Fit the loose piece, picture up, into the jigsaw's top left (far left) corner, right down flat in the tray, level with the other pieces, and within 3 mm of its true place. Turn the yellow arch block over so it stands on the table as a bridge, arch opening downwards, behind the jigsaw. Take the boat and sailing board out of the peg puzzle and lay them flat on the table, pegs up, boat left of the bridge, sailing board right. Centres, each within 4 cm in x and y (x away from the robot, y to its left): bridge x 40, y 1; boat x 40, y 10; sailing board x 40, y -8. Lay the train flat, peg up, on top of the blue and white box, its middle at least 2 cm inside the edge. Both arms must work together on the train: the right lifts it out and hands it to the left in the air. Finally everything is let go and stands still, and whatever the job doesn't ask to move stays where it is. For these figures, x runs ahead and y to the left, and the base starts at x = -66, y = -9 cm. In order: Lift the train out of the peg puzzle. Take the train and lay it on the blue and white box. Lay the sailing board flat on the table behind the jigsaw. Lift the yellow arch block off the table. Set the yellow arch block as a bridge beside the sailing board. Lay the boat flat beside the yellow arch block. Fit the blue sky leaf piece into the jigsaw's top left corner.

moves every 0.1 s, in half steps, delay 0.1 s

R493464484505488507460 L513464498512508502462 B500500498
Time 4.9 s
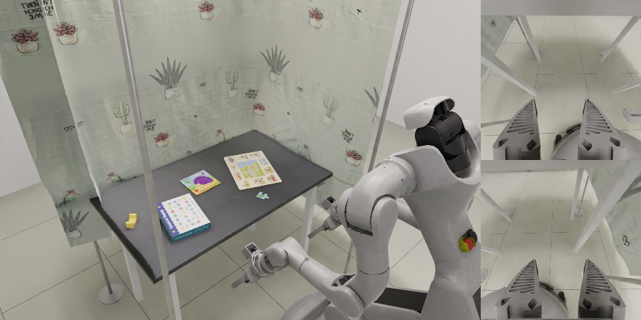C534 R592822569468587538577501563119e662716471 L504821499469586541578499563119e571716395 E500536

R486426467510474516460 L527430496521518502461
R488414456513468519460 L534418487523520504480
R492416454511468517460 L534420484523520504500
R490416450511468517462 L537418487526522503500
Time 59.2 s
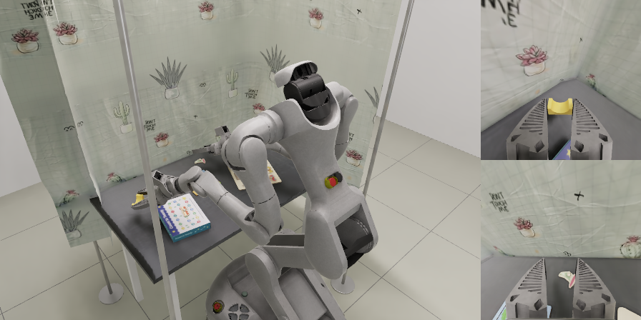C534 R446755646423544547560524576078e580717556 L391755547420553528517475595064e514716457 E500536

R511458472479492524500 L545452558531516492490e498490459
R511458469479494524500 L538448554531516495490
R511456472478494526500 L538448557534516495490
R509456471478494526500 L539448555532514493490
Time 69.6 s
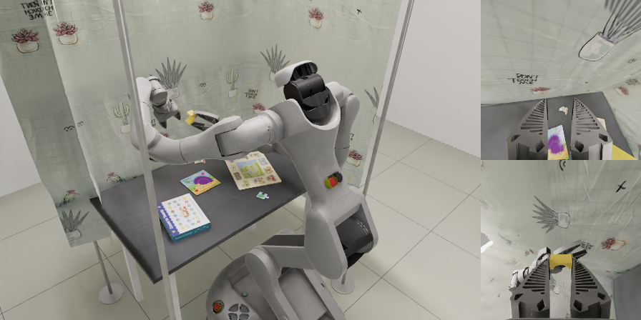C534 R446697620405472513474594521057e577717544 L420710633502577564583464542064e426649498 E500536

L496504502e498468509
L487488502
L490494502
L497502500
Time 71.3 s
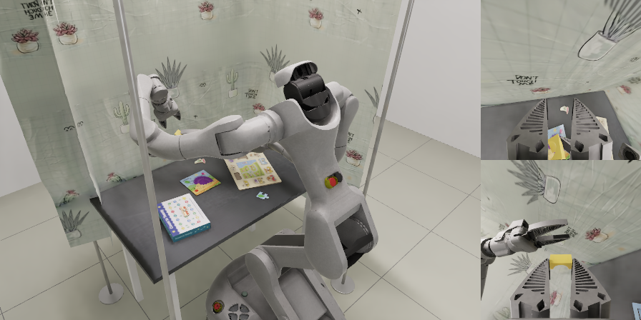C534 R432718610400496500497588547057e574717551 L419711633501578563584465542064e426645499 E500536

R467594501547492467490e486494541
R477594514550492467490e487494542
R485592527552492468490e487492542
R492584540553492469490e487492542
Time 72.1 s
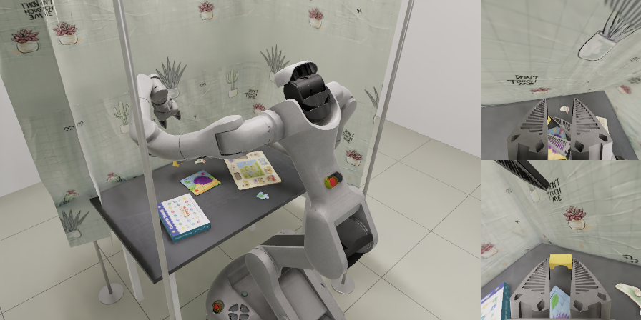C534 R426757621410543505518526595057e570714566 L419711633501578563584465542064e426645499 E500536

R510530556537494482490e493492526
R509520550530496484490e494492522
R507512538523498488490e497494516
R506506524514498493490e499496510
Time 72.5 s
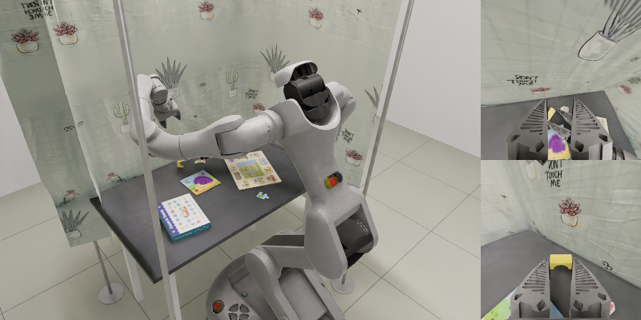C534 R428762631415552513516503599057e569713570 L419711633501578563584465542064e426645499 E500536

R504504511e500498506
hold
hold
hold
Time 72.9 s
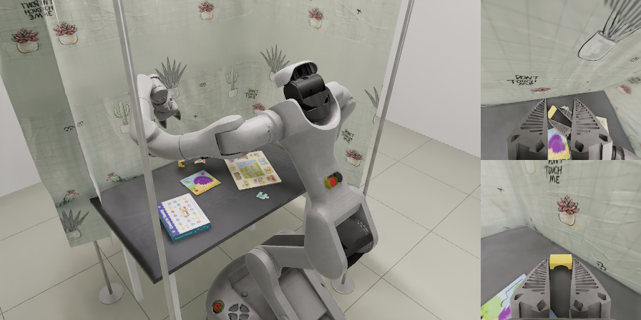C534 R428763632416552514516500599057e569713571 L419711633501578563584465542064e426645499 E500536

hold
R500512500
R500524500
R501520498
R500518497
R498524499
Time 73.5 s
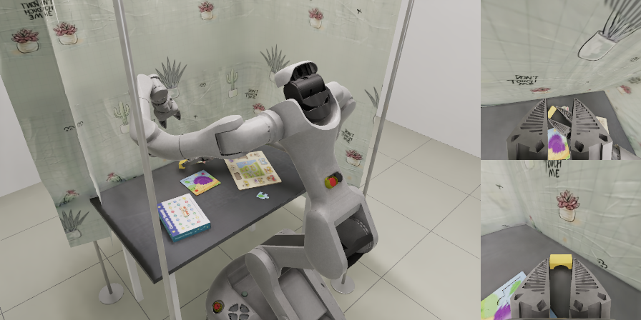C534 R429767633416552513516500599057e569713571 L419711633501578563584465542064e426645499 E500536

R501524498
R500516500
R498508499
hold
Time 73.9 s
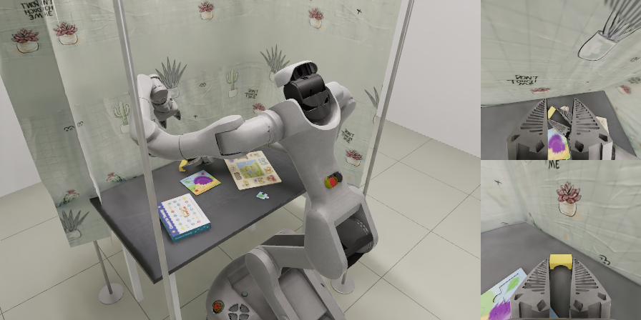C534 R429771632416553513516500599057e568713570 L419711633501578563584465542064e426645499 E500536

R499500502500500500522
R499500502500502500522
R499498502500500500516
hold
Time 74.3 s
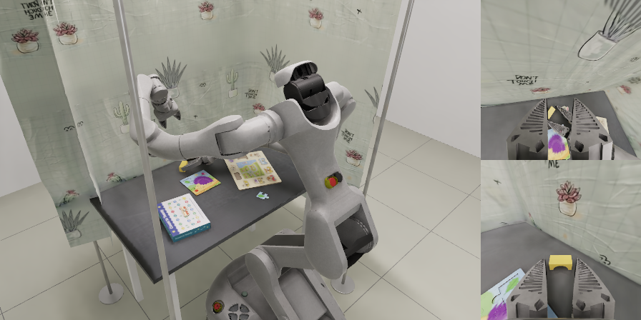C534 R428770632416552514516500599077e568713570 L419711633501578563584465542064e426645499 E500536

hold
hold
hold
R502482501
R501462498
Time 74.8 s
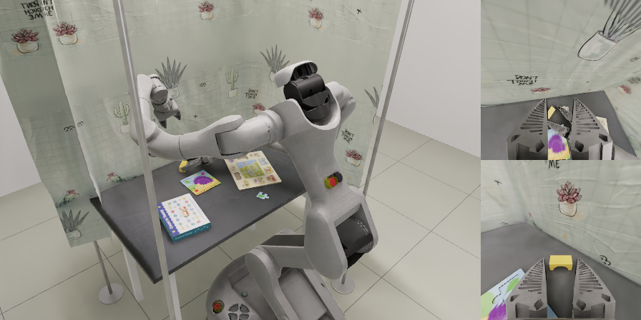C534 R428770632416552513516500599078e568713570 L419711633501578563584465542064e426645499 E500536

R503462500
R506476500
R511486496497504500460
R514488496497504500460
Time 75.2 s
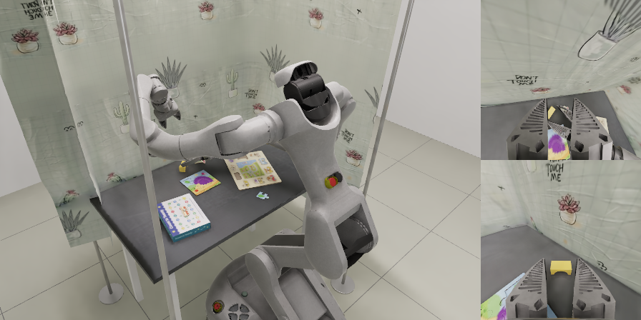C534 R429763632416552514516499599059e570713570 L419711633501578563584465542064e426645499 E500536

R538472483499508502470
R565456474500512500495
R578454462498514499500
R579456460496514499500
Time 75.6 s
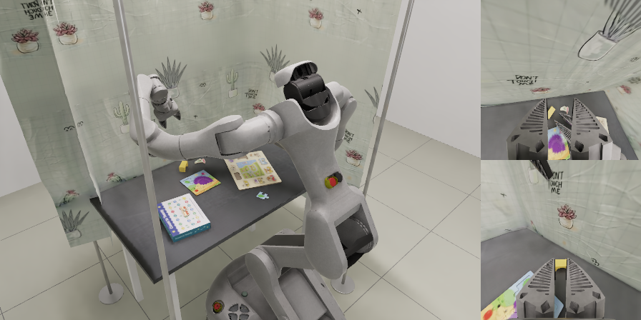C534 R437755629417552519522499598028e576715565 L419711633501578563584465542064e426645499 E500536

R548478472496508499500
R519500487
R504504498
hold
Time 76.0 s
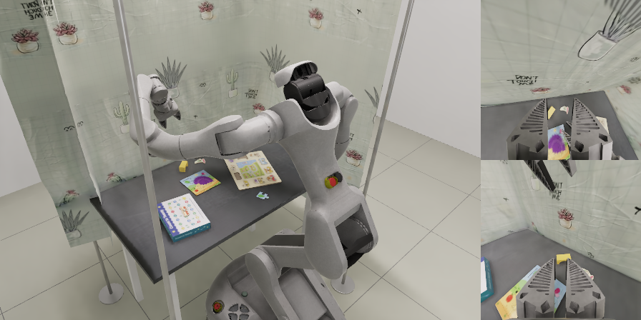C534 R445751625418553522526500597028e582717559 L419711633501578563584465542064e426645499 E500536

hold
R505502497e505502491
R519510487497502503500e518504473
R536520473495504506500e535506451
R554528462493504508500e552504428
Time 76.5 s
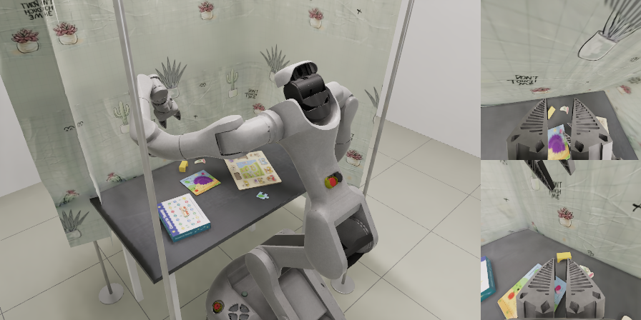C534 R448753623417551523528502596028e587717553 L419711633501578563584465542064e426645499 E500536

R573534452495506506500e563500412
R591538447495508506500e575490395
R608538443496508505500e581478385
R622538442497508500500e584464382
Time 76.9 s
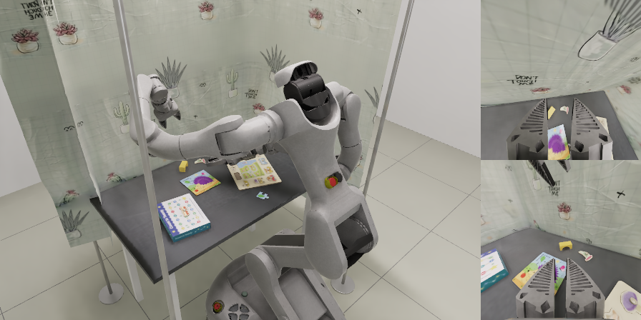C534 R463758616416548525532506595028e597716539 L419711633501578563584465542064e426645499 E500536

R630532438498506499500e582452384
R632526440500506497500e577440390
R626522440501504493500e571434400
R614516445502502491500e561432415
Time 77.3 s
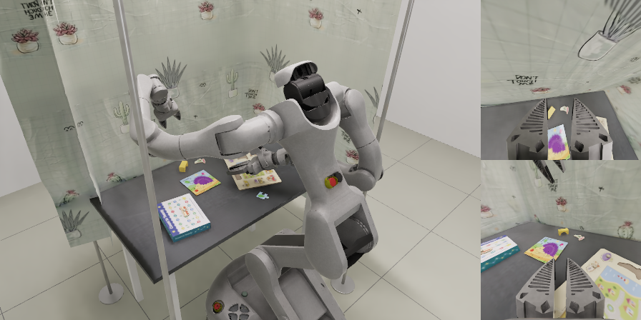C534 R488763606418549530536505593028e613707517 L419711633501578563584465542064e426645499 E500536

R597508455504500493500e547438430
R574504464504500493500e535448448
R545502476e522466469
R519500487e509486487
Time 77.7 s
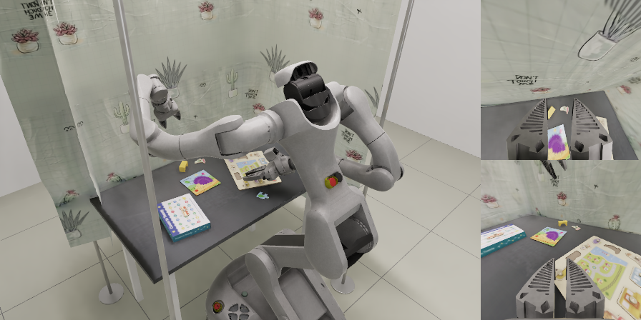C534 R505764599421552531537501593028e621697505 L419711633501578563584465542064e426645499 E500536

R505500497
hold
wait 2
R497510503
R496522505
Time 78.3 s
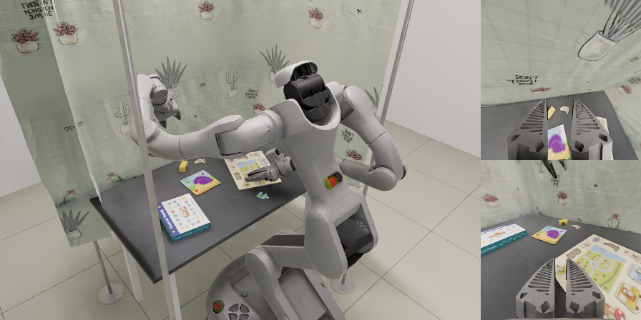C534 R507765598421553531537501593028e622696504 L419711633501578563584465542064e426645499 E500536

R495526506
R492524506
R492518503
R490512502
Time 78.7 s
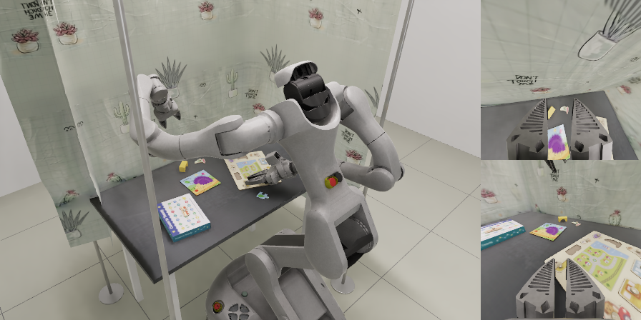C534 R507770599421553531537501593028e621697505 L419711633501578563584465542064e426645499 E500536

R490510502
R490510502
R493506502
R494500500
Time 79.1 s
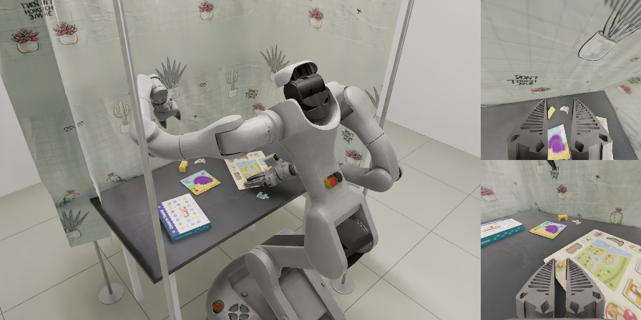C534 R506773599421553531537500593028e620698506 L419711633501578563584465542064e426645499 E500536

R494498500500500500472
R496498499500500500472
R497498500500500500491
R497500500500500500491
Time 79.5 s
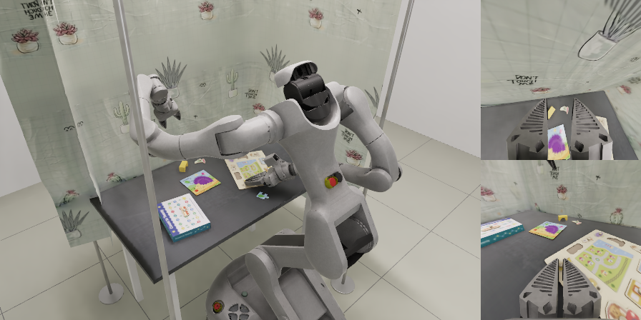C534 R505772599421553531537500593010e620698506 L419711633501578563584465542064e426645499 E500536

R497500500500500500491
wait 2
R500492500
R500484500
R498476499
R500474497
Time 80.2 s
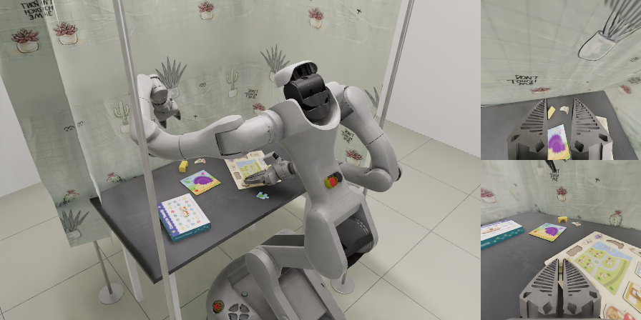C534 R505770599421553532537500593010e620698506 L419711633501578563584465542064e426645499 E500536

R497478497
R494486498
R463472503
R434454509
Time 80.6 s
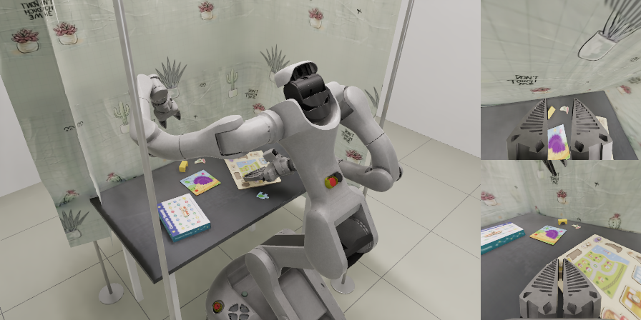C534 R503766599421553531537500593010e619699506 L419711633501578563584465542064e426645499 E500536

R418438519
R414436523
R447458518
R483480514
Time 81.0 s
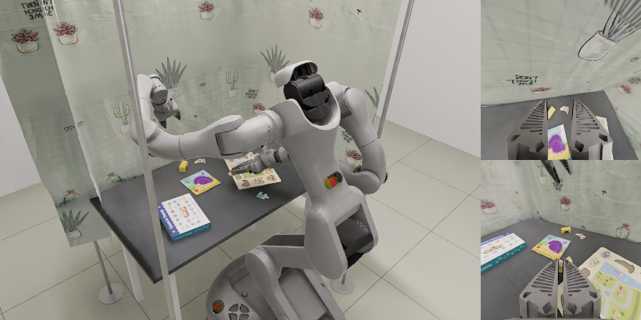C534 R488756601421553531537501593010e612705511 L419711633501578563584465542064e426645499 E500536

R499496504
hold
hold
R493502502e496504507
R471510506497500503491e483514517
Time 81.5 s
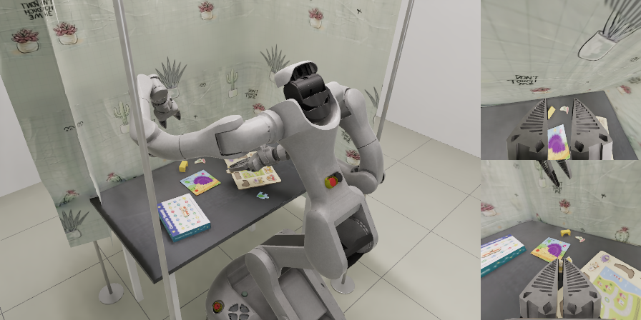C534 R487754602421553532537500593010e609707513 L419711633501578563584465542064e426645499 E500536

R438522510495500506491e463526531
R404526512495500509491e442534545
R376522517494500510491e426538558
R357520519494500510491e412538572
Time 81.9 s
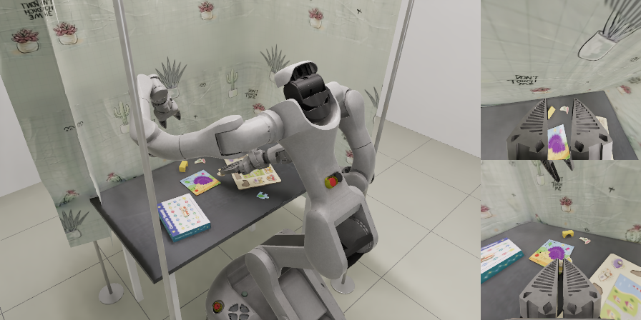C534 R473760603420551530537505593010e602711519 L419711633501578563584465542064e426645499 E500536

R343516520495498509491e401532581
R337510520498496506491e393522587
R339502524e390512590
R347496526503498500491e390500590
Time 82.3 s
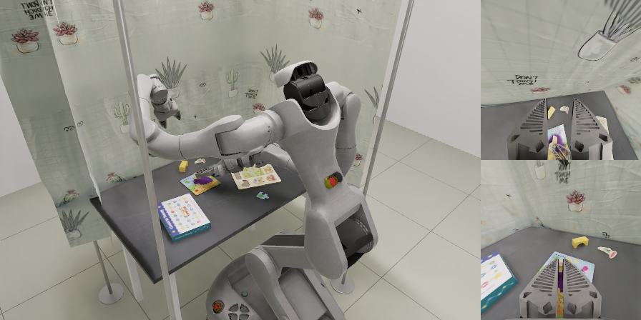C534 R439766605417550526536510593010e580716536 L419711633501578563584465542064e426645499 E500536

R363492532505498497491e396488587
R382488538508498497491e405480579
R405486542510500495491e418474570
R426484542510502495491e432474557
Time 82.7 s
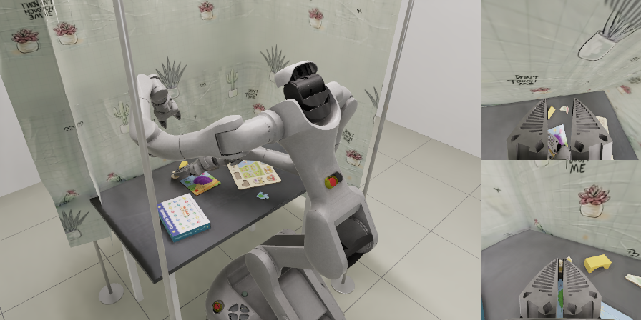C534 R418767610419552527535506594010e564714549 L419711633501578563584465542064e426645499 E500536

R447482536508502497491e449476543
R469486523e469484526
R485490511e485492511
R495496503
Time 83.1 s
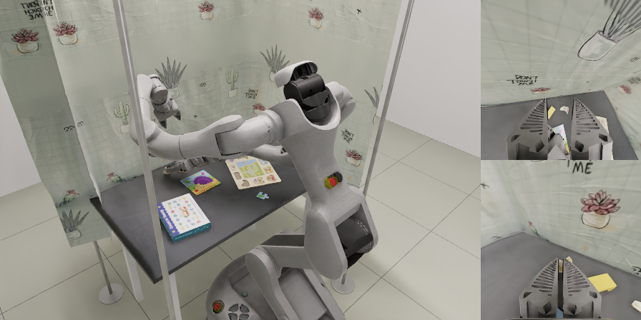C534 R409766616421553531536500593010e555711557 L419711633501578563584465542064e426645499 E500536

hold
hold
hold
hold
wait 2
